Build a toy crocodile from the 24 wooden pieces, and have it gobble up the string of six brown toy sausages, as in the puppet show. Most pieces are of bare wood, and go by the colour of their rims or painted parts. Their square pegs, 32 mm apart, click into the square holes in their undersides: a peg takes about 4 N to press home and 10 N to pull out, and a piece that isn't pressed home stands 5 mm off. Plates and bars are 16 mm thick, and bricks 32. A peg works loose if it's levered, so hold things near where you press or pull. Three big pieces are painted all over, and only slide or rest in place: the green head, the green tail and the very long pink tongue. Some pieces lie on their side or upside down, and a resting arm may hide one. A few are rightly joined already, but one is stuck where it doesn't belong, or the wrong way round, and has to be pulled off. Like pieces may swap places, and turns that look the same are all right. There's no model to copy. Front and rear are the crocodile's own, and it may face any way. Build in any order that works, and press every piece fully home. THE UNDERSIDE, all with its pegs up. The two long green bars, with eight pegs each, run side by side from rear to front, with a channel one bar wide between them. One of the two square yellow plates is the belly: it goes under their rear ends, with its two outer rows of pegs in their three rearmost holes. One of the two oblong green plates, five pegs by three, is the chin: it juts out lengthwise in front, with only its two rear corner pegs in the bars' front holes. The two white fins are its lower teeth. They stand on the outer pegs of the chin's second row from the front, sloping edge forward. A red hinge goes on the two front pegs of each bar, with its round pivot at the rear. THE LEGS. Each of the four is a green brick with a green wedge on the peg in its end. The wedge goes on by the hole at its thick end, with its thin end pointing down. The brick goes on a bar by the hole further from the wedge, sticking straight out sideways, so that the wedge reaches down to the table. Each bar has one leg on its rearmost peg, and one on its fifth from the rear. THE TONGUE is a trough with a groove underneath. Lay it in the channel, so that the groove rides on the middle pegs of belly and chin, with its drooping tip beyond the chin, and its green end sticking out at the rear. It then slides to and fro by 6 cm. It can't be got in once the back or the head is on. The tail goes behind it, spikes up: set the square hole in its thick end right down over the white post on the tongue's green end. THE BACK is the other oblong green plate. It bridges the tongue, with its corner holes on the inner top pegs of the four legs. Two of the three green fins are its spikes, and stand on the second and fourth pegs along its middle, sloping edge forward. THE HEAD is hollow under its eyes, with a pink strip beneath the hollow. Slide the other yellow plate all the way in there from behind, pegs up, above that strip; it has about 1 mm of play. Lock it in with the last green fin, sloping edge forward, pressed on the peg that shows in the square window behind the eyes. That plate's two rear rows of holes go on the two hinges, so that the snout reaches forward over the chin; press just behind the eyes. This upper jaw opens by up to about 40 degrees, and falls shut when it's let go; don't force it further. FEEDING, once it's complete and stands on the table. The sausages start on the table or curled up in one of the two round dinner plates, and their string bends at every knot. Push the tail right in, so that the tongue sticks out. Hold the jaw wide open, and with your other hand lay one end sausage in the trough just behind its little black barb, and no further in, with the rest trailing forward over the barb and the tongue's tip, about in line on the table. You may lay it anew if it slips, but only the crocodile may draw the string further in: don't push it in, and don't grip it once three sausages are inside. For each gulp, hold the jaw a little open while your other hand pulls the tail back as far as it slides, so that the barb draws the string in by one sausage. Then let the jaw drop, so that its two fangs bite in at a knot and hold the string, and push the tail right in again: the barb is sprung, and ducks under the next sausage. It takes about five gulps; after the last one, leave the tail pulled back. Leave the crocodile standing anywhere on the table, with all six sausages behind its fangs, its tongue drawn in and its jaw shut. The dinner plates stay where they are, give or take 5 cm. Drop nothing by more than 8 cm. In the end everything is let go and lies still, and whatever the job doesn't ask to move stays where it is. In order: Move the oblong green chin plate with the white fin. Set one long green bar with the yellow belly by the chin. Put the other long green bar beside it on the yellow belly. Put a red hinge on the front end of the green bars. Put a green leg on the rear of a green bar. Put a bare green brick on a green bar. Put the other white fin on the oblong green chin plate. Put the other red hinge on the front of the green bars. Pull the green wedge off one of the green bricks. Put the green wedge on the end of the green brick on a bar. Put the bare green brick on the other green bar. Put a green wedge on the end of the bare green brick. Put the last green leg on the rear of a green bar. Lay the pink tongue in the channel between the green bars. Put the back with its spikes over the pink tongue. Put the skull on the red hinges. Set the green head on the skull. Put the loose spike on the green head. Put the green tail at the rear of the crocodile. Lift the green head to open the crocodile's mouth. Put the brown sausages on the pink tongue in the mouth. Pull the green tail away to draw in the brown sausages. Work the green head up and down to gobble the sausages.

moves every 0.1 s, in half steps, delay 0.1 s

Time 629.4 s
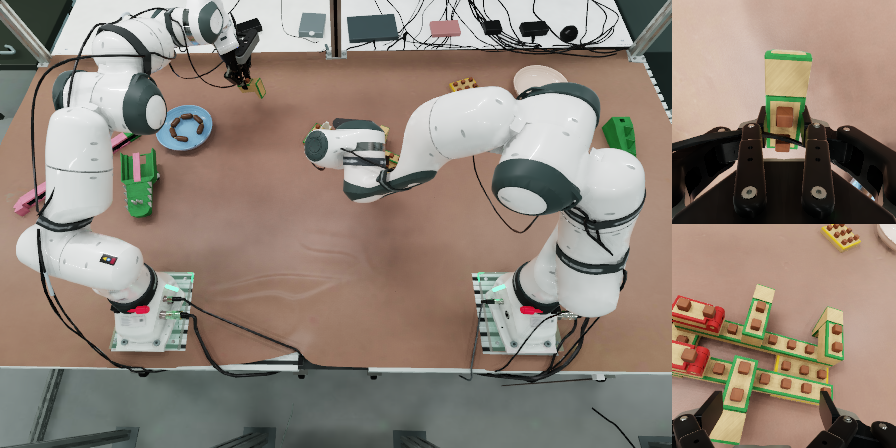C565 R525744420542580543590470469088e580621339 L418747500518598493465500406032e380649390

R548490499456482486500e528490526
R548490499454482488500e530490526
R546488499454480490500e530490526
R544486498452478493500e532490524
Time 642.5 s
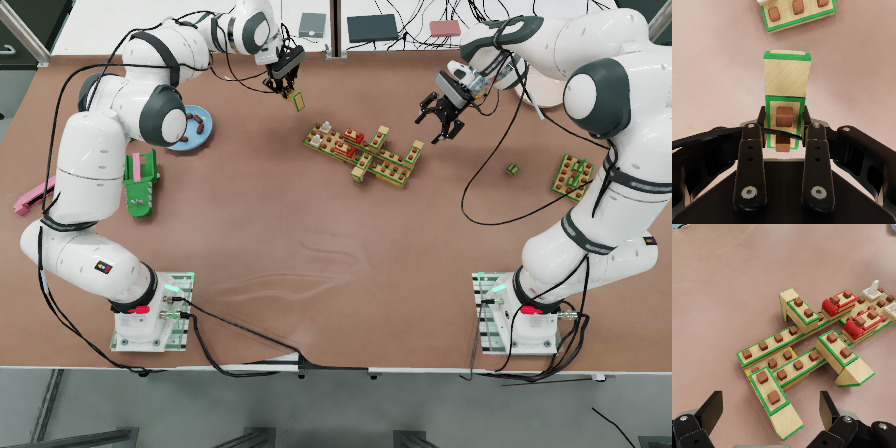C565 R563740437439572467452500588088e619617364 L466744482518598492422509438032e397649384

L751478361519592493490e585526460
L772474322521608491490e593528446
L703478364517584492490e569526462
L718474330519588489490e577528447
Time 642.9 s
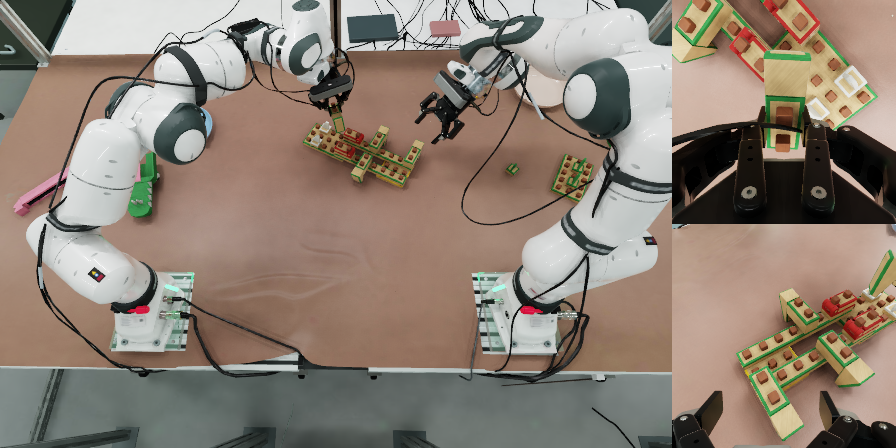C565 R563740437439572467452500588088e619617364 L506740455518598491403517485032e410650376

L709472311518594487490e574526441
L650478362513572490490e553524460
L643476352513568490490e552524456
L619478370513560490490e543522462
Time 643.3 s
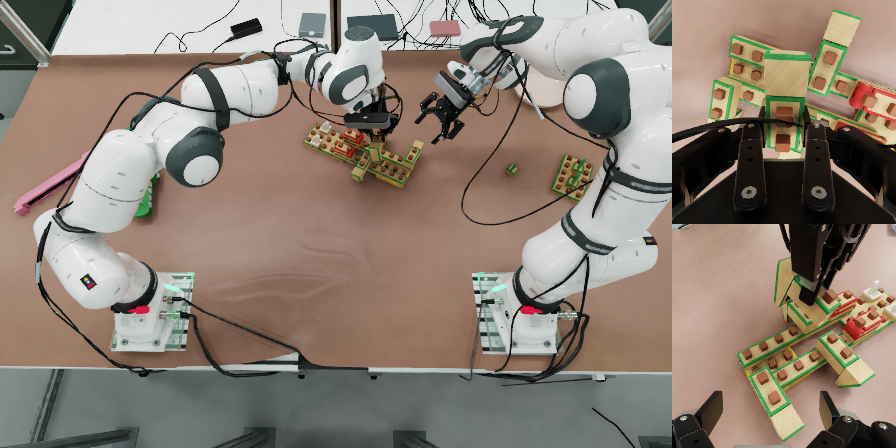C565 R563740437439572467452500588088e619617364 L533737427519598491406521527032e420652366

L593482398511550490490e530520471
L557486443507530493490e518516485
L526492486503514495490
L508494515
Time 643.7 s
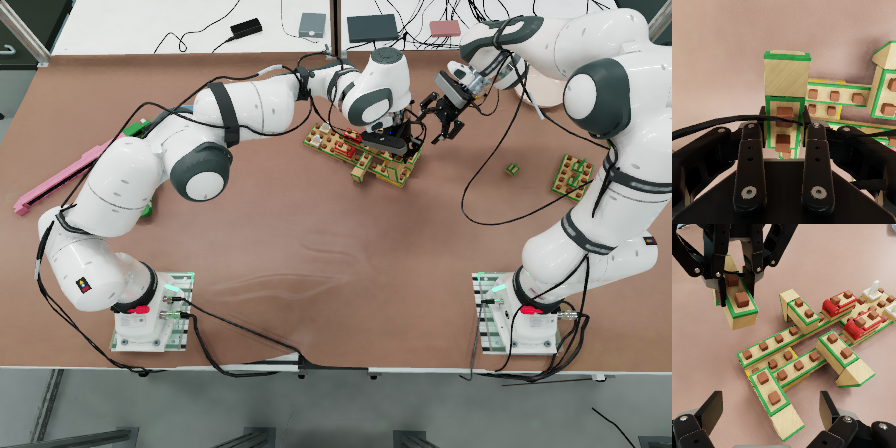C565 R563740437439572467452500588088e619617364 L545735411520597491414522547032e425653361

L501496522
L503496518
L504496514
L505496507
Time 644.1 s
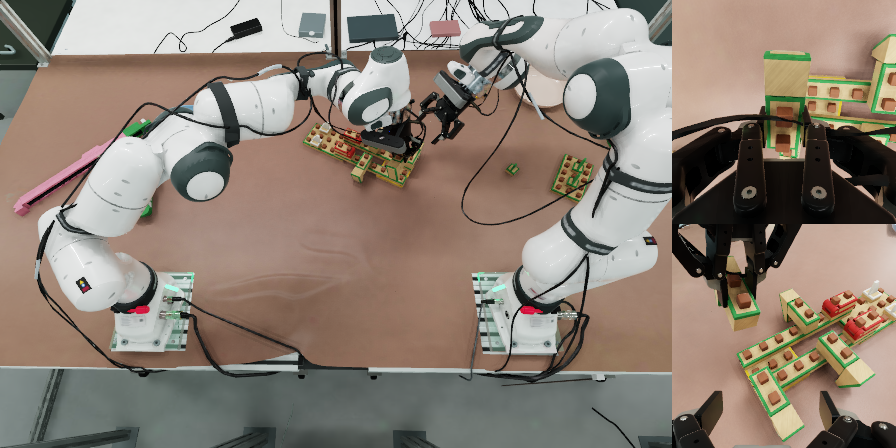C565 R563740437439572467452500588088e619617364 L544735414521597492415522548032e425653362

L504498501
L502498500
hold
L497498496
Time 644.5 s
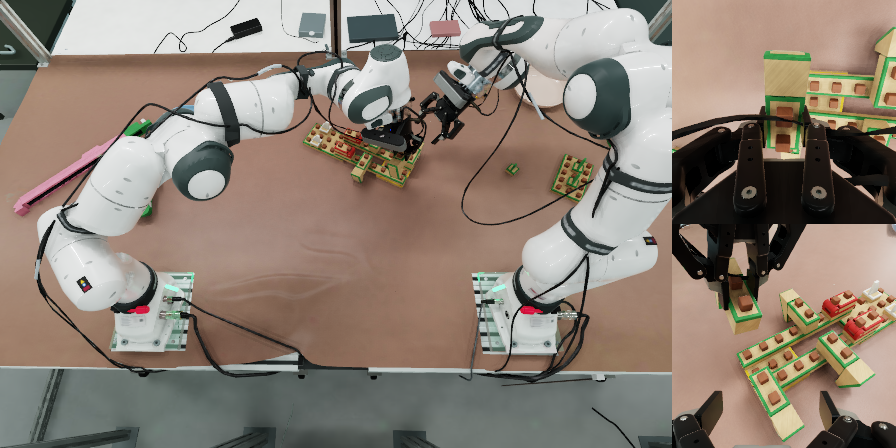C565 R563740437439572467452500588088e619617364 L545734414522597491415523548032e425654362

L497500496
hold
hold
hold
R500504500500500500460 L498514498
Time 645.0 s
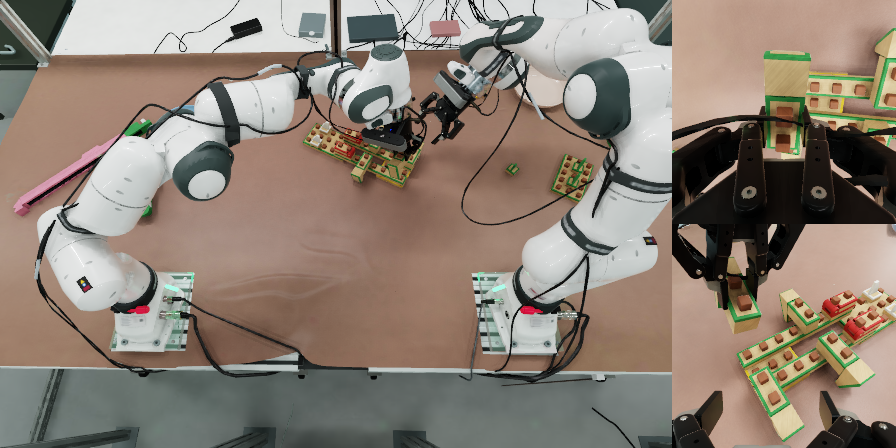C565 R563740437439572467452500588088e619617364 L545734414522597491415523548032e425655363

R498508498500500500460 L498530498502498500490
R497510496500498500460 L498544498
R495514497500498500460 L498554500502496498490
R493516495500498500460 L498558500502494498490
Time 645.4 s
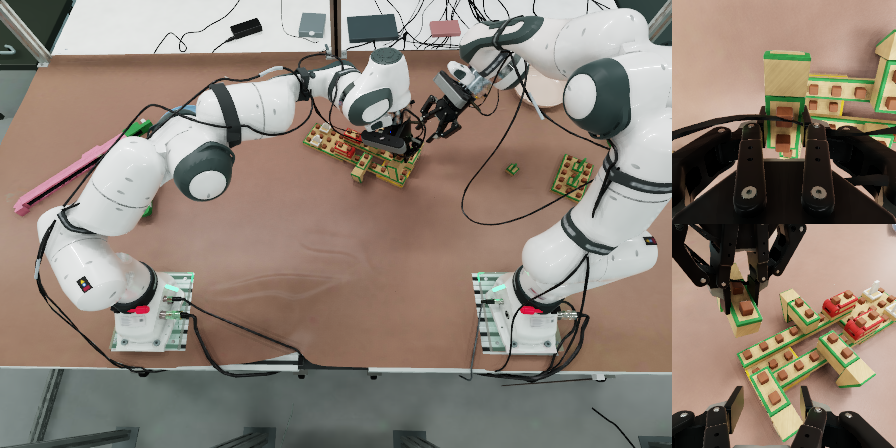C565 R563740437439572467452500588046e619617364 L545739414521597491415523548032e425656363

R493518495500498500460 L498558502504494497490
R491520495500498502470 L496554503504494497490
R490522497500498502485 L494552503504494497490
R483534496502500502495 L493550505504494499490
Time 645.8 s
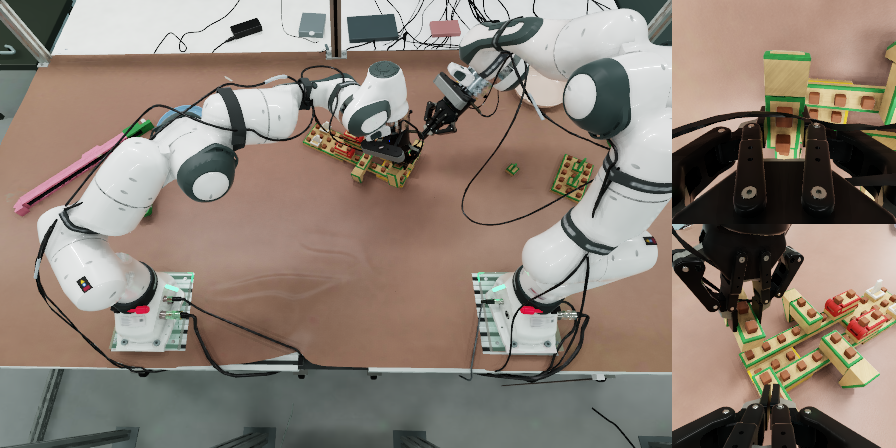C565 R563741436439572466452501588000e619617364 L545747413523597491415524547032e426658363

R477546495 L493550505504492499490
R471558494 L493542507504494499490e493504511
R469566496 L493536507504494499490e493504511
R474558500 L495522505502494498490
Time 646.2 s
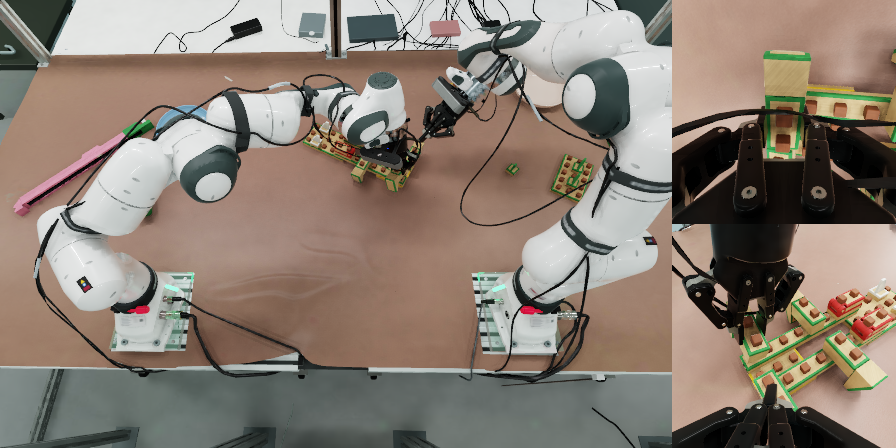C565 R561744434439571466453502588000e619618365 L545754414522597493415523547032e426660364

R479550505 L496512503500494498490
R485542510 L498504500500494498490
R488538512 L498502498502494498490
R488538512 L499502496502494498490
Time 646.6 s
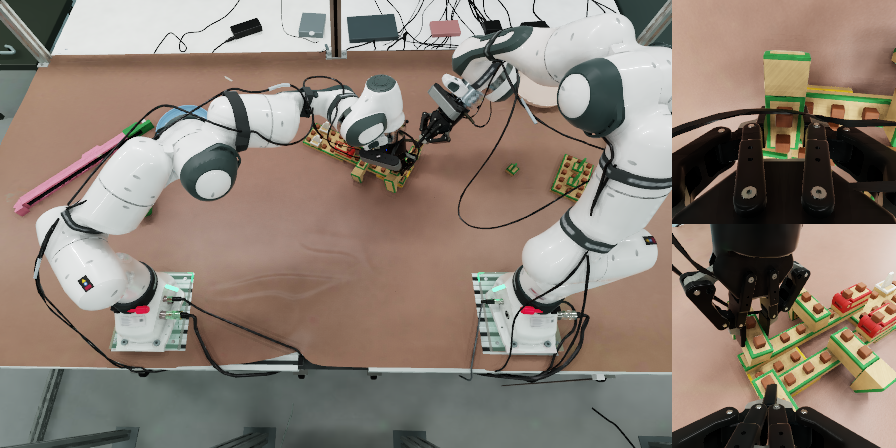C565 R560748433439571466453502588000e618619367 L545755414523597493415523547032e426661365

R490542512504496499500 L497502496500494500490
R491544509 L495502497
R492544511506496497500 L494498499
R492546513506496497500 L496496501
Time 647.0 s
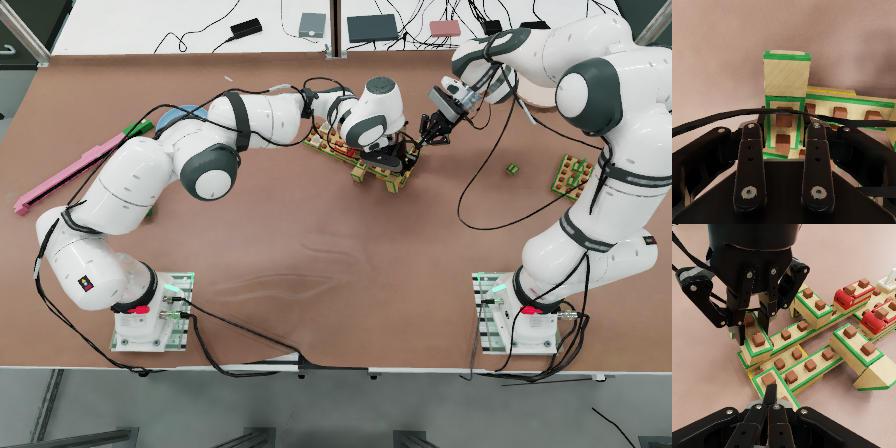C565 R560750432439571465453503588000e618620368 L545756414523597493414524545032e426661365

R494544513506496497500 L496496501
R493544511506496497500 L496494499
R493540511506496497500 L496494499e491492507
R493536511506496497500 L496496499e491492507
